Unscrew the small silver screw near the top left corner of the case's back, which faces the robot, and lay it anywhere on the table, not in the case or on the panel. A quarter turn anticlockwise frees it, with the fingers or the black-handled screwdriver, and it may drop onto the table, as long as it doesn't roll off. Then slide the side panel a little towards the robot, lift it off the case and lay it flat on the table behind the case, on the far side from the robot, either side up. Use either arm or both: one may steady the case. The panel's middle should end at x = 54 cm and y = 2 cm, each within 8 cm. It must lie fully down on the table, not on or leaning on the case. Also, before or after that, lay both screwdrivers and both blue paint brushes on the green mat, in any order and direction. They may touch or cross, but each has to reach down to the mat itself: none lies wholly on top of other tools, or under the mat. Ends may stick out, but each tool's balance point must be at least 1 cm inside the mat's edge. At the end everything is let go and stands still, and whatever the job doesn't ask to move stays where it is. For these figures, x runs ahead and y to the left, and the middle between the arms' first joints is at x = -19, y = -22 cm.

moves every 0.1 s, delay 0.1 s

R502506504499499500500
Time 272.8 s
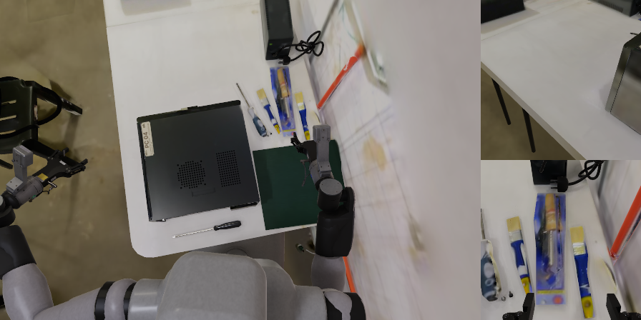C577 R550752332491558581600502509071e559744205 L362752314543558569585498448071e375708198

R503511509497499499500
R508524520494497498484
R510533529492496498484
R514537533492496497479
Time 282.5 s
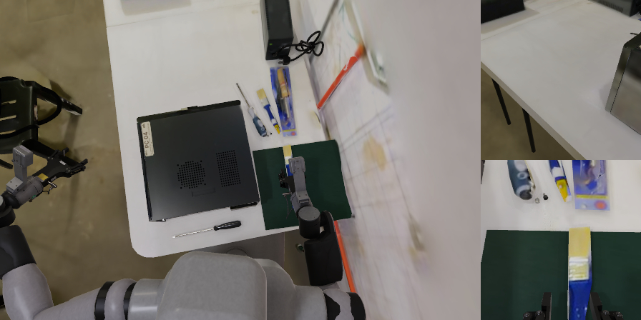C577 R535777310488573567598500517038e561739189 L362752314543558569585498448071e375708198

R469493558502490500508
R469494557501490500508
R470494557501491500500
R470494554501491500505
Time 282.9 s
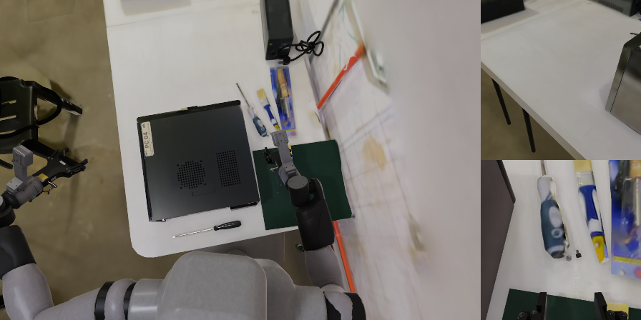C577 R524776329480573565596500529047e561744211 L362752314543558569585498448071e375708198

R472495551501492500500
R481495538502494500500
R487495525501496500500e504492528
R495497512
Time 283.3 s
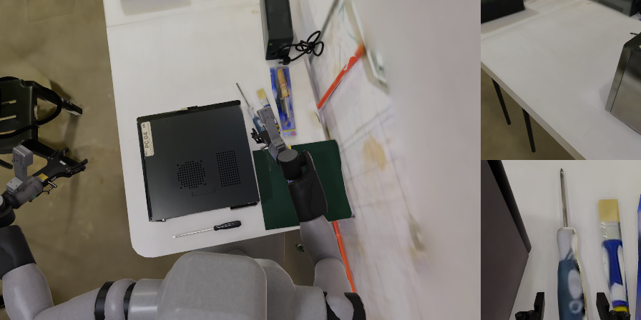C577 R514776346473572564592501539051e560742230 L362752314543558569585498448071e375708198

R501497506
R502499502
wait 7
R498507505
R497515510
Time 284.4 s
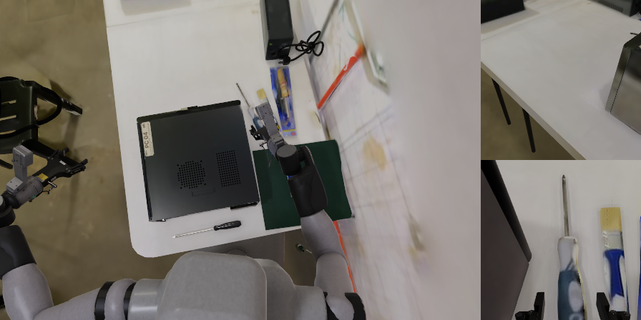C577 R513776348473572564592500540051e561741233 L362752314543558569585498448071e375708198

R496519510500499500500
R496518508
R498517504
R498516501
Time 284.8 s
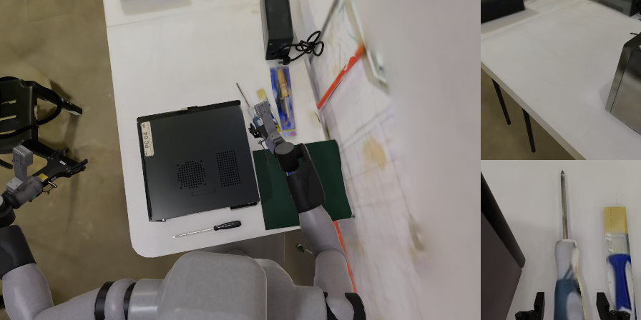C577 R512783352472572564592500540051e561741235 L362752314543558569585498448071e375708198

R499510499500499500460
R498504499499499500460
R500501499500500500462
R500501499500500500467
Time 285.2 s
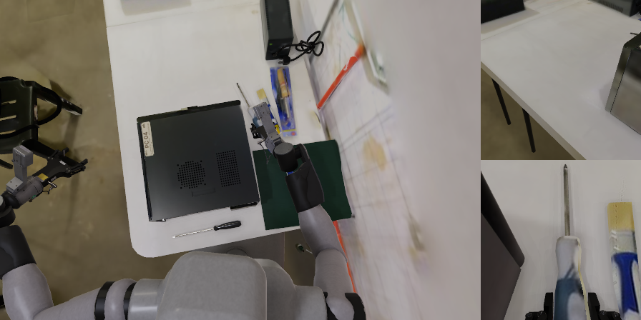C577 R512785352472572563591500541034e560741236 L362752314543558569585498448071e375708198

R500502499500500500467
R500502499499500500467
R501490499
R502478499
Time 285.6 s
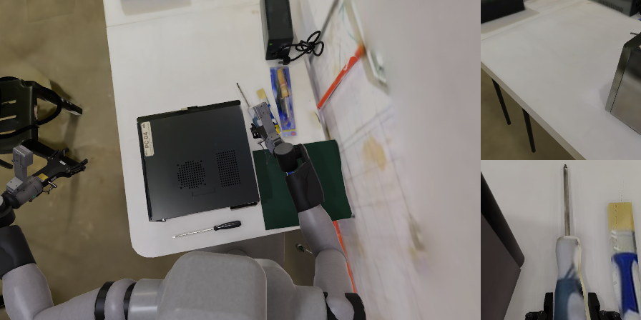C577 R512785352472572563591500541034e561740236 L362752314543558569585498448071e375708198

R506470503
R510468506
R508480505
R503490504
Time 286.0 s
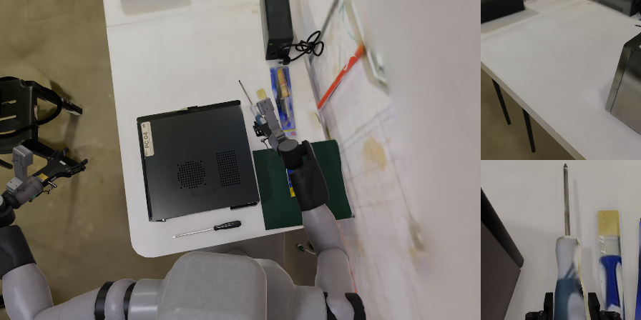C577 R515776352472573562591500541034e562740237 L362752314543558569585498448071e375708198

R500497501
R500498501
R500498501
R500498501
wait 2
